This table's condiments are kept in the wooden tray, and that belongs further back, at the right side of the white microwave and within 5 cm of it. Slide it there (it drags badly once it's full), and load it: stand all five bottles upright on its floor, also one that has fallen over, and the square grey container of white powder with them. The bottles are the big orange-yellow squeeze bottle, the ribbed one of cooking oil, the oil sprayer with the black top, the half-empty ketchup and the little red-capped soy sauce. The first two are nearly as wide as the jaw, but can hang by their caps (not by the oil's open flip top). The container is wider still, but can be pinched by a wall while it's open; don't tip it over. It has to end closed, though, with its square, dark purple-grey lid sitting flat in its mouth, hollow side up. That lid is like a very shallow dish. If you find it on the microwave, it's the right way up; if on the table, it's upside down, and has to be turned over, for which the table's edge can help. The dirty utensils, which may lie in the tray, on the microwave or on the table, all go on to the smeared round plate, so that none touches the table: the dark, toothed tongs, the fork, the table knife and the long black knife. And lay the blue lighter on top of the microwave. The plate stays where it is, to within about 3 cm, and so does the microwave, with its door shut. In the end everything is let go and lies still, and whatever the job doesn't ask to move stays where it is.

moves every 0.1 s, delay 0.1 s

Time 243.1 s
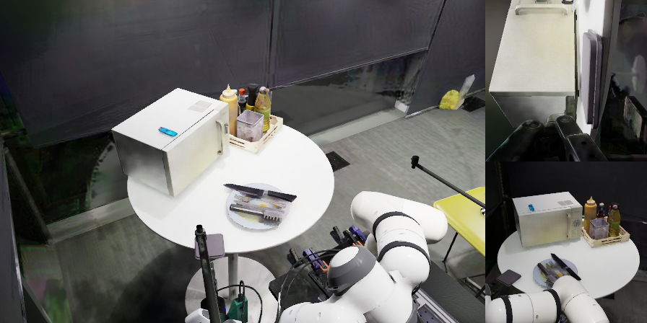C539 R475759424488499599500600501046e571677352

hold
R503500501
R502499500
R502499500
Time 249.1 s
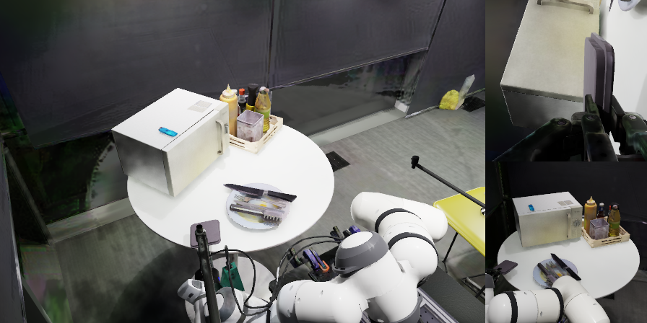C539 R471741438487498599525597505014e572668354

R509499503507502427490
R508499503507502426490e488469523
R506497502507502425490e489470522
R506496501507502425490
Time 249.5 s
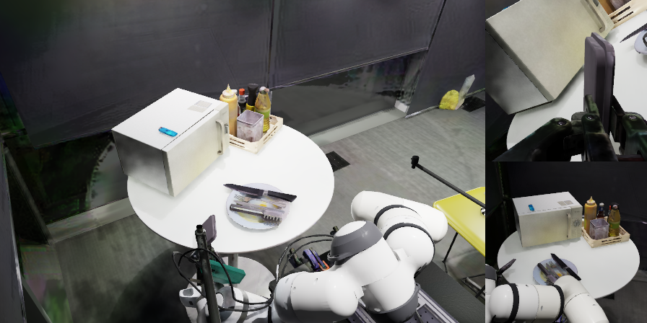C539 R471742439487498599584553512014e570663357

R506496500508502425490
R506497499508502425490
R504496499507501426490
R502495499507501426490e491477521
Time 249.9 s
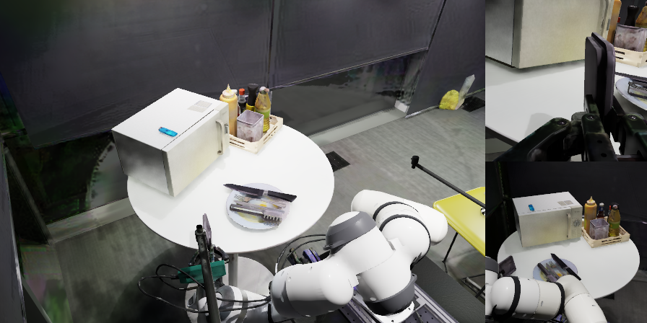C539 R473742439487498599596476512014e568660361

R501493498507501426490e492479519
R500492498508501426490
R500493497508501426490
R500493497508501426490
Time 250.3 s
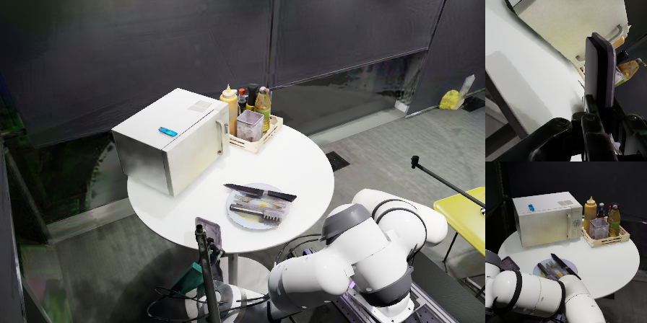C539 R473742439488499599552415505014e566657364

R499503498505500448490
R498512498502500471490e491502507
R498520498501500488490e491511501
R497524497501499495490
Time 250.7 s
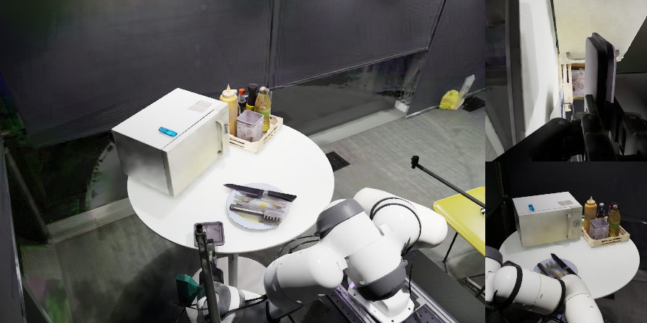C539 R474745440488500599503400500014e563657366

R497528497
R496524497
R496521498
R495518498
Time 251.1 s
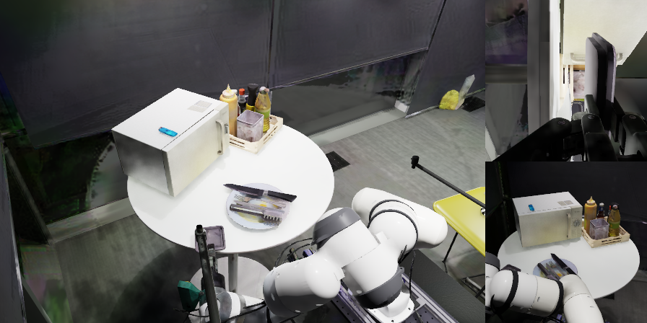C539 R474751439487498599499400498014e562662364

R495516499
R496514499497501502490
R496513499497501502490e495509500
R497513498498501502490e496509500
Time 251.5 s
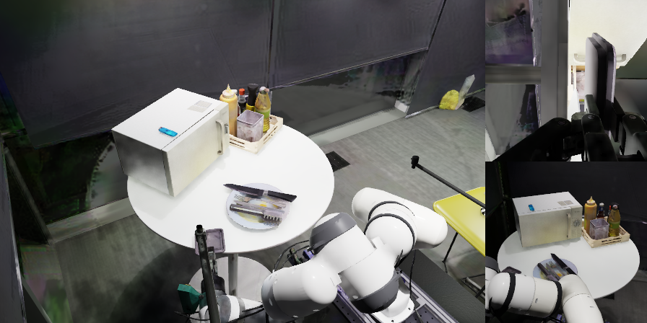C539 R474755439487498599498400498014e561665364

R496512498
R495511498
R496508498
R496505498
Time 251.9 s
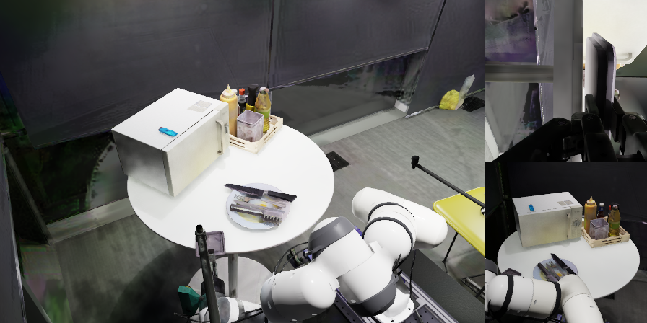C539 R474758439488499599498400499014e560667363

R496503498
R497502498
R497501498
R498501499
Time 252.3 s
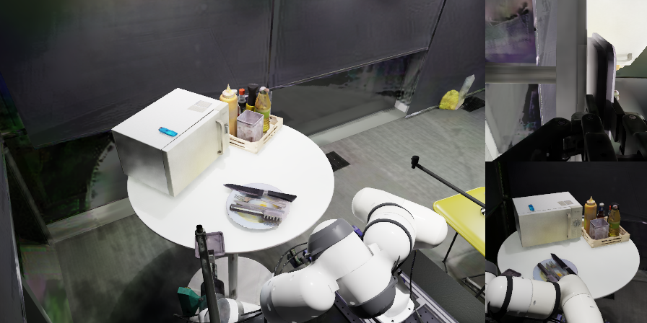C539 R474758439488499599498400498014e560668363

hold
hold
hold
hold
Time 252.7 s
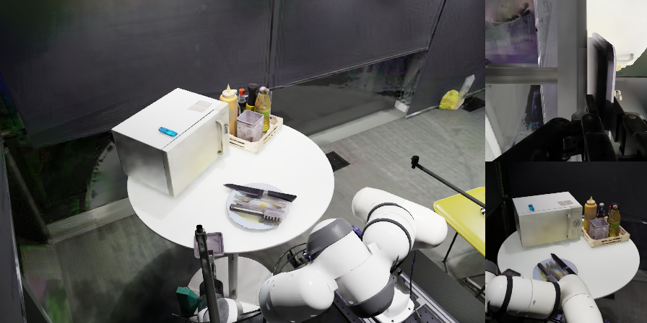C539 R473759439488499599500400499014e560668363

hold
R501498499
R501498499
R501498499
R501498499
R501498499500500500523
R501498499500500500523
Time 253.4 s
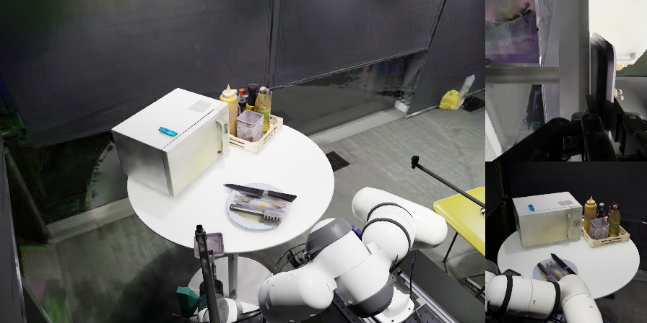C539 R473759439488500599500400500014e559668364

R501498499500500500522
R501498500500500500513
R500498501
R500498502
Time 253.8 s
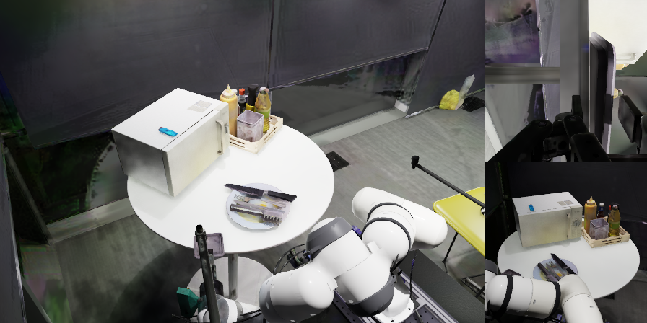C539 R473759438488500599500400500036e560668364

R500499502
hold
hold
hold
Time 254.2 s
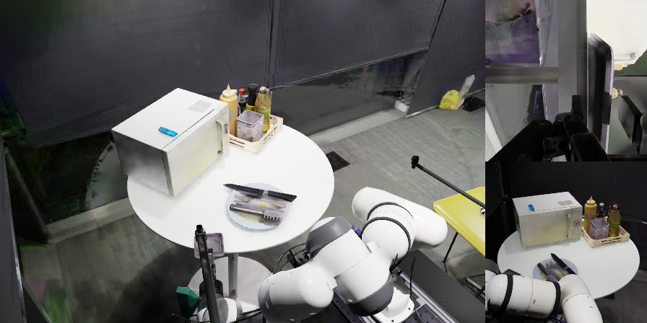C539 R473759439488500599500400500036e559668364

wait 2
R503500490
R504500481
R507499468
R508498458
R512497464497500509500e522500482
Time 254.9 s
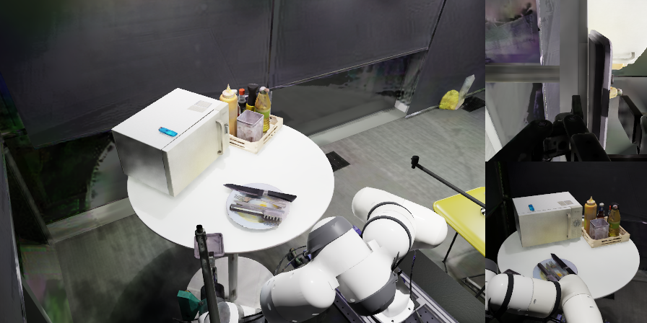C539 R474759434487500599499400500036e561667363

R517497475494500517500e525495482
R521496488492501522500
R524495498491501524500
R524496504489501525500
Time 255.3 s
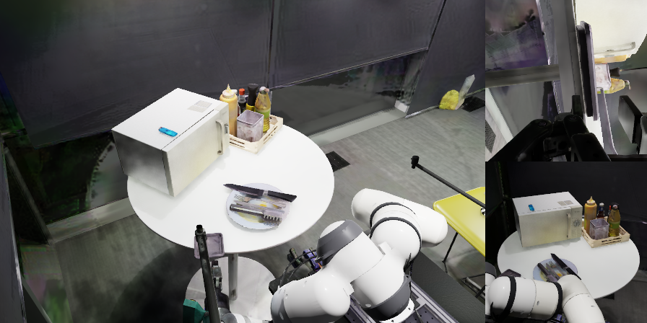C539 R478758426486502599515401504036e566665360

R525496506487501526500
R524496506486502526500
R525496504486502526500
R524496504485502525494
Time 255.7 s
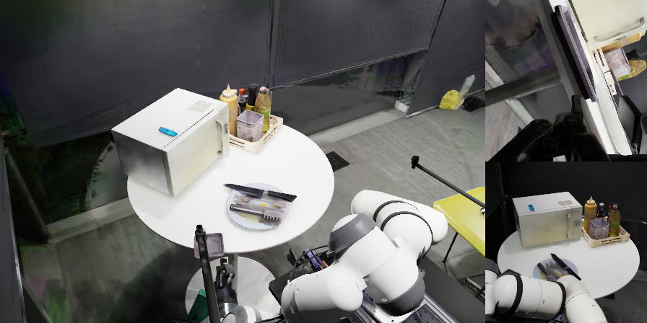C539 R484757427486508599539409513036e571658359

R523497504485503525494
R522497504484504525500e529476499
R521497505484504525500e529477500
R519496505484505525500
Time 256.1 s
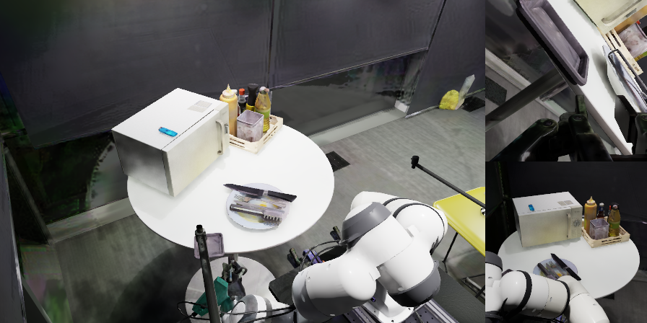C539 R490755429485516597561424522030e577651360

R519496505484505525500
R517497505483506525500
R516497505482507525500
R515496505482507524500
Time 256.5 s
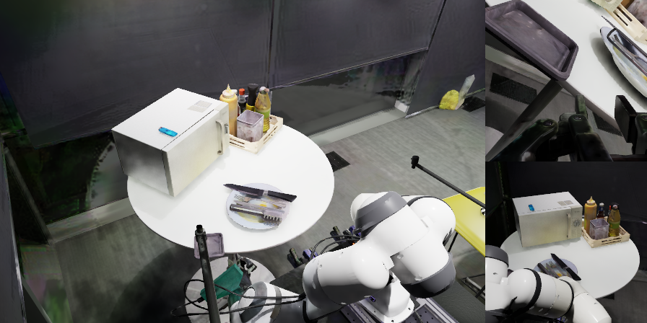C539 R495754431484525595578444528030e583645362

R514496505482508524500
R512496505481508524500
R510496505481509523500
R509495506481509523500e520479513
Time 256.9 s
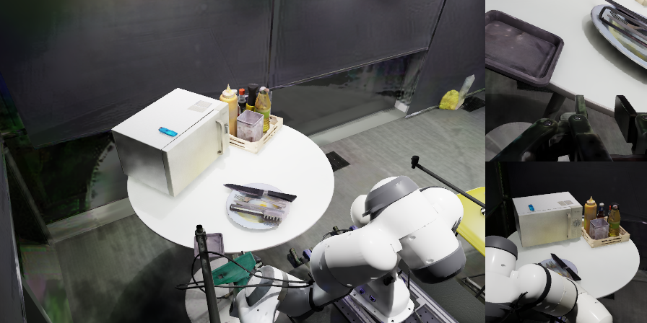C539 R499753433484536592590468528030e587638366

R507495506481509523500e520479514
R506495506481510522500
R505495505481511522500
R503495505481511521500
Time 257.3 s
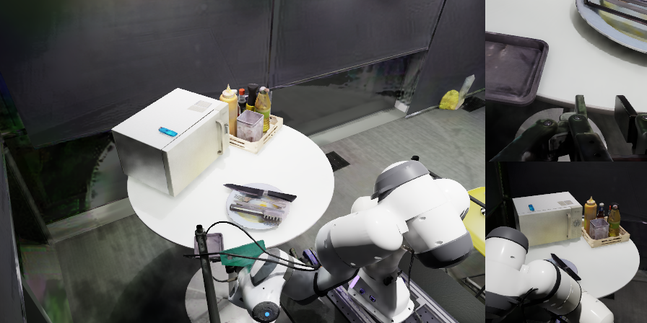C539 R502752437484547587597492522030e591632370

R501494506480512521500
R499494506480512520500
R498493507480513520500
R496493507480513520500
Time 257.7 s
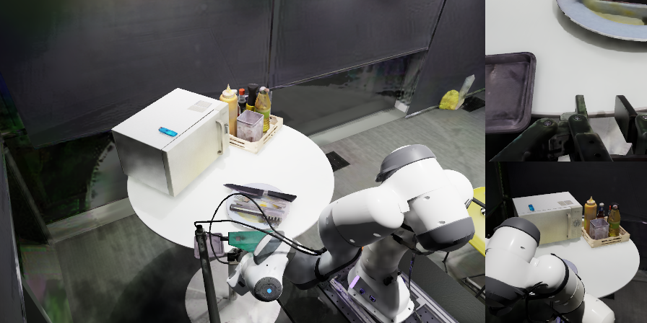C539 R503752440485558580599513510030e593626376

R494493507480513519500
R493493506480514519500
R491492507480514518500
R490491507479515517500
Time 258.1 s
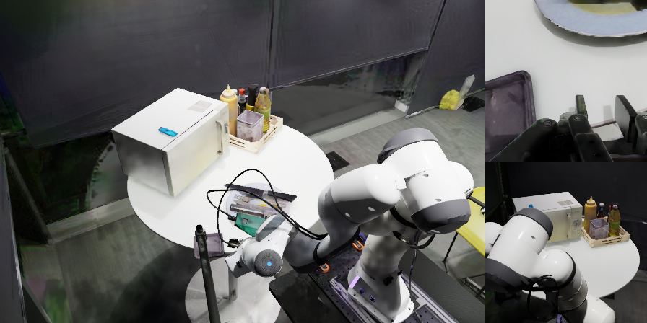C539 R503751444485569571595529492030e594622384

R488491507479515517500
R487491507478516516500e504487530
R486491507479517516500
R484490508479517515500
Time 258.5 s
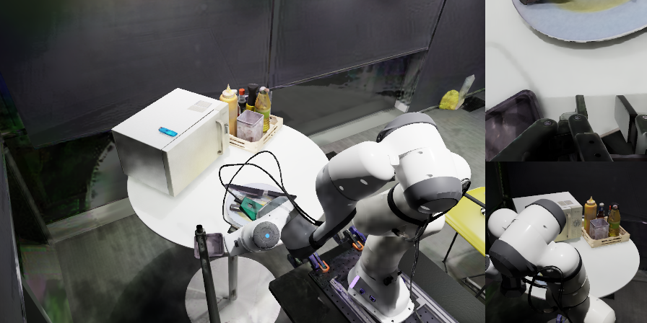C539 R502750448485579559588538471030e594617393

R482489509479517515500
R480489509480516514500
R480489508482515513500
R479488507484513512500
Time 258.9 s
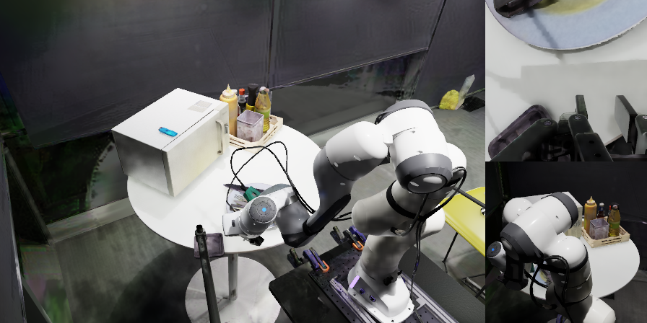C539 R501750451485588546577539450030e594614404

R480487505489509510500
R479486506491508509500
R479485507492508509500
R477484509492509509500
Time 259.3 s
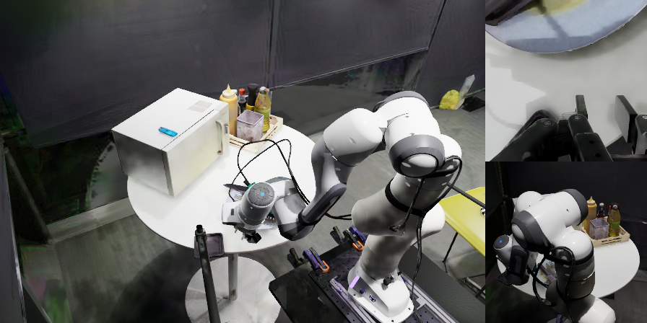C539 R500750452485592536569536438030e594613412

R477483510491509509500
R479484509493507508500
R481485508496504507500
R483486505498502506500
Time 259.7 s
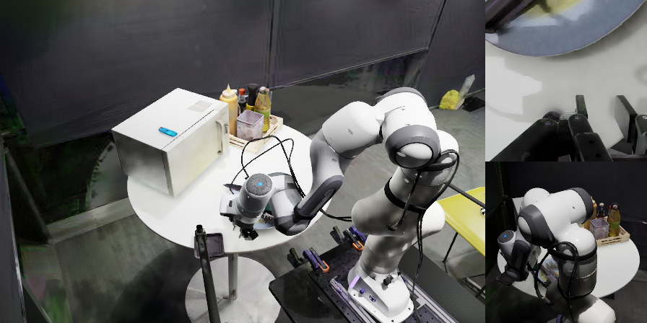C539 R498749454484594530563533429030e594612418

R483485504500500506500
R483485505501500505500
R484484506501500505500
R487486506502500504500
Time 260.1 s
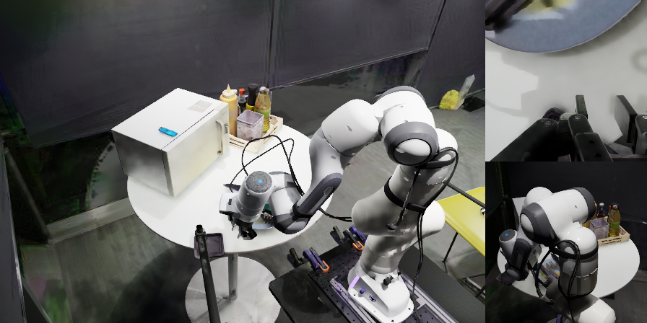C539 R497749453483594528561532428030e594612419

R492490506502500503500
R497494505
R500497503
R502499502
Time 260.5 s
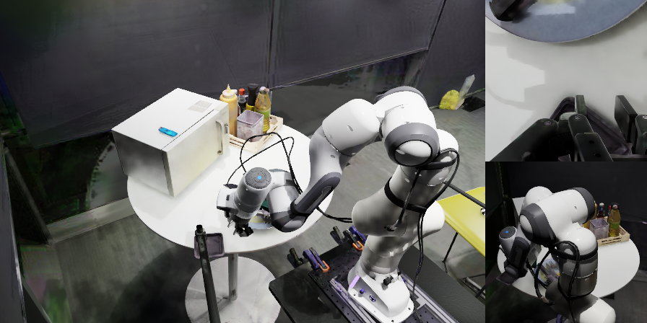C539 R494746455480594528560535428030e595612418

R502500501
R503502500
R503503500
R503503499
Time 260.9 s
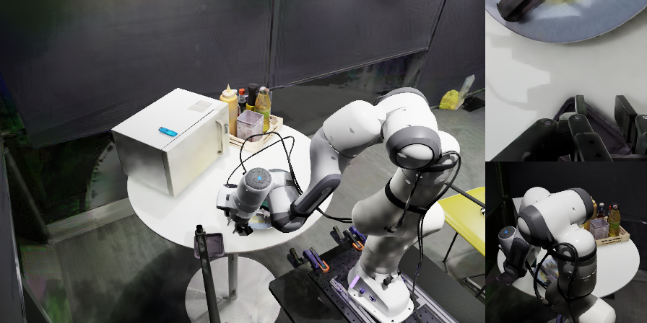C539 R493745455479593530560536429030e595612417

R502503499
R501502499
hold
hold
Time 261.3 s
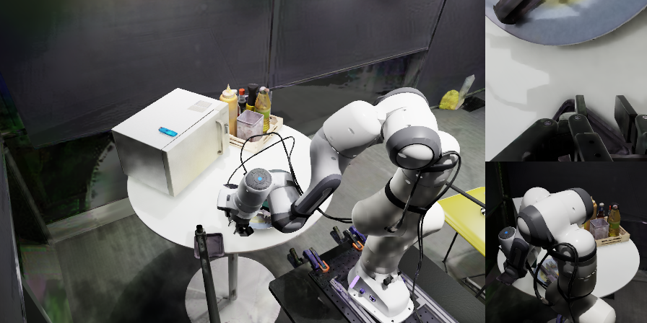C539 R494746455480593530560536429030e595612417

R495499504494505503500
R491498507488510505500
R487497510483515507500
R483496509480516508500
R479496505478515509500
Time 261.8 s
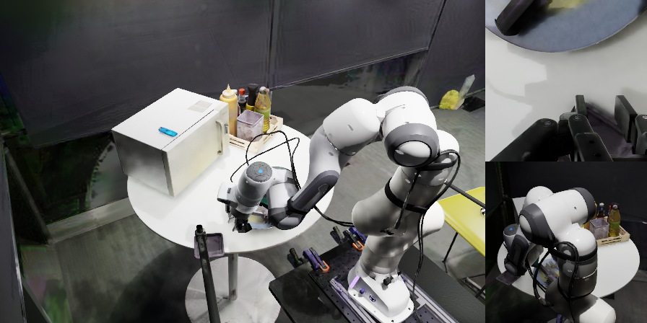C539 R493745458478594524550532420030e595612419

R477496503477515510500
R476497500478514511500
R475498498478514511500
R473503496480512512500
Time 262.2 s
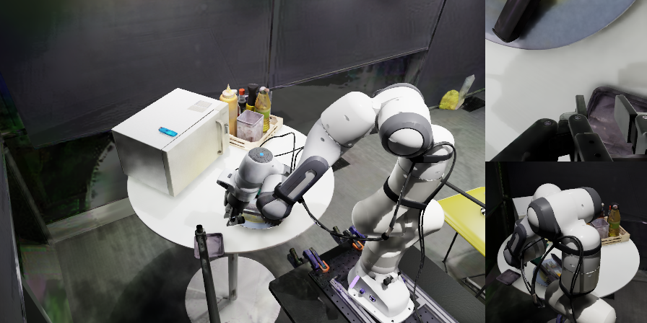C539 R488743461471595511532520407030e595613427

R473506495483510512500
R474509494485508511500
R478510491487506509500
R480510489489504507500
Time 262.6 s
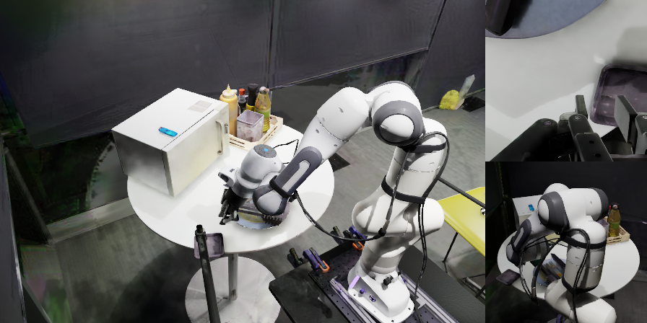C539 R483743462460592503520511403030e594614437

R481509490490503506500
R482508491492503505500
R482507492492503505500
R483507492493503505500
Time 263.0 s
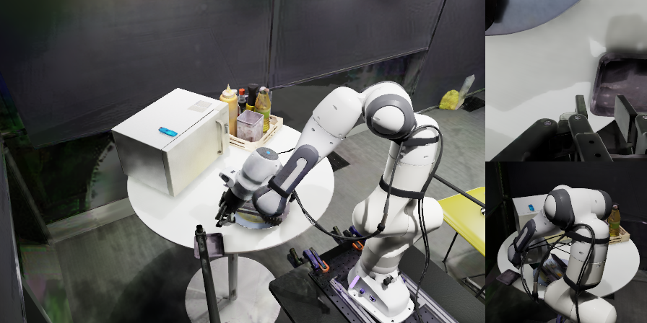C539 R479746461454589498515506401030e592617445

R484506492493503504500
R487506493494502503500
R489504494495501501500
R491503495496500501500
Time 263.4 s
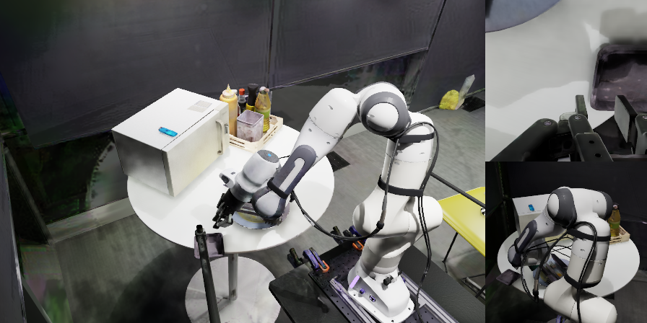C539 R477747460451587496512503401030e591618449

R492502495
R492502496
R493502496
R494502496
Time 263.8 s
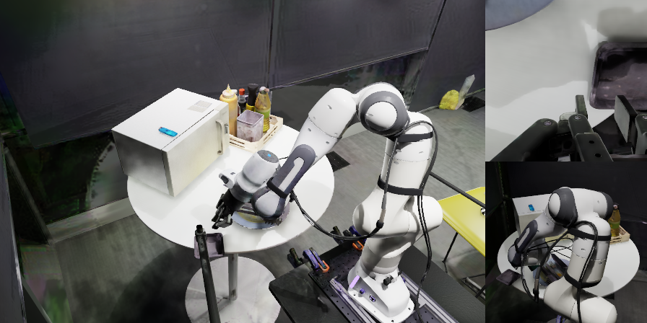C539 R476747460450587495512502401030e591619450

R496502497
R498502498
hold
hold
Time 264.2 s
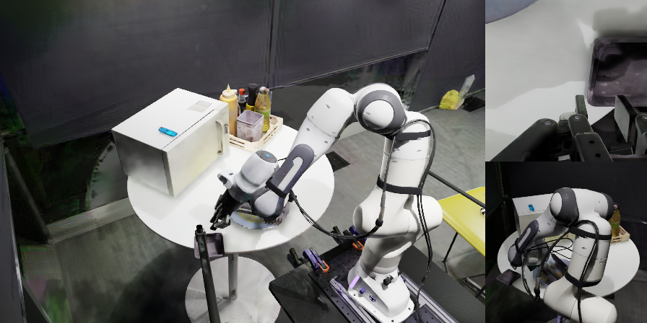C539 R475747459449586493512500401030e590620452

hold
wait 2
R497507500
R494515499
R493514498
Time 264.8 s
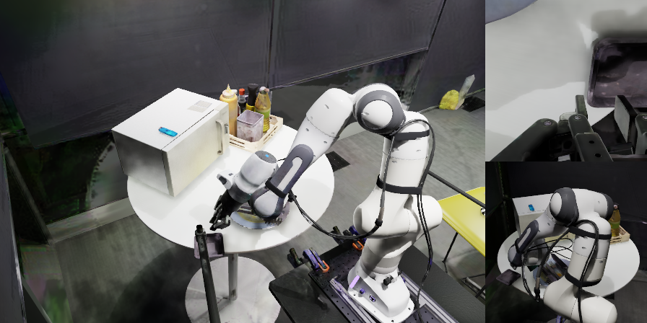C539 R475748459450586494512500401030e589620452

R490515497
R489513498
R489513500
R490512500
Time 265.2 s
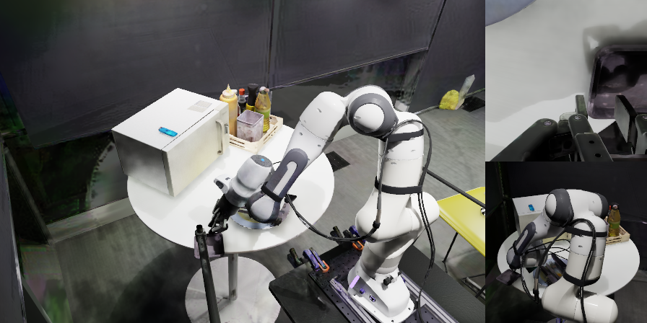C539 R473753458452587494513500401030e584622452

R491511500
R492510500
R492509499
R492509499
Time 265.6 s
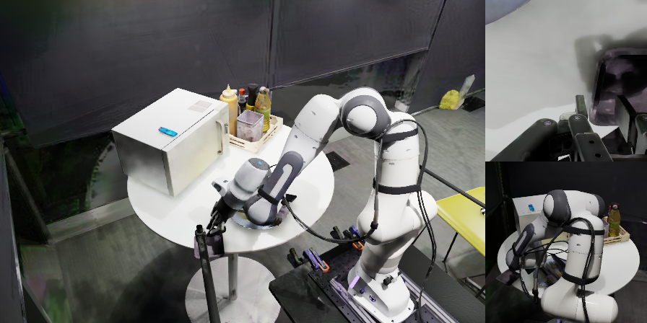C539 R471756458452587494512499401030e581624453

R492509499
R493507500
R495504500
R496502501
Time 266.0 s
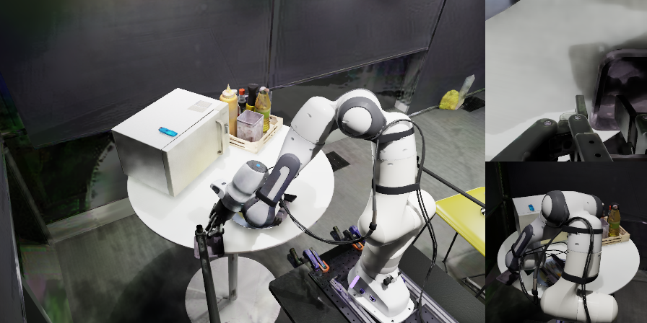C539 R470758458452587493513499401030e579625454

R497501501
R498501501
R498502500
R499502500500500501470
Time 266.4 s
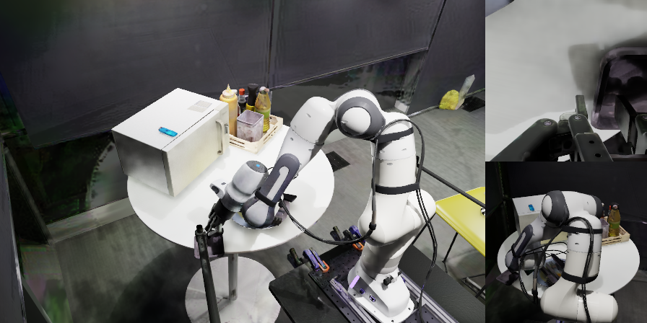C539 R469758458451587493512499401030e578626454

R500502500500500501470
R500501500501499500473
R500500500501499500483
R501500500501499500493
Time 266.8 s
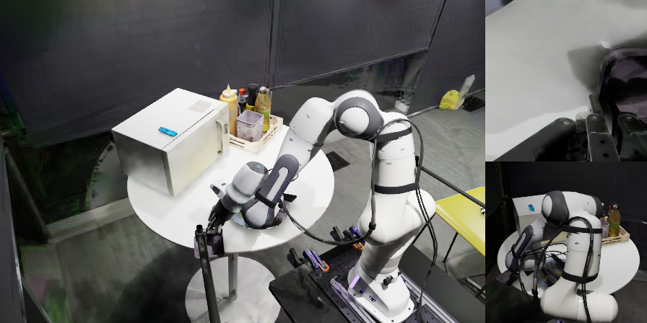C539 R469758458450586493512499401008e578626455

R501500500501499500493
R501500501500499500493
R502500501
hold
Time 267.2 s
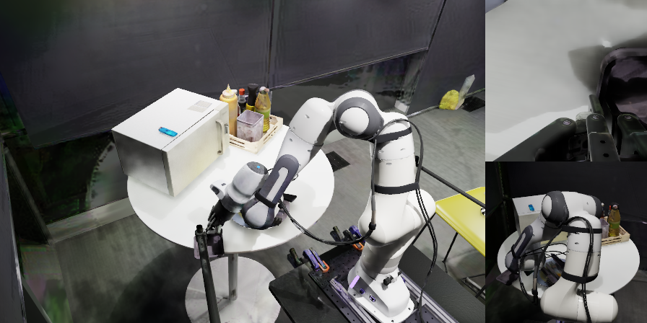C539 R469758458450586494512500401008e578626455

hold
hold
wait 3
R501500497
R501500496
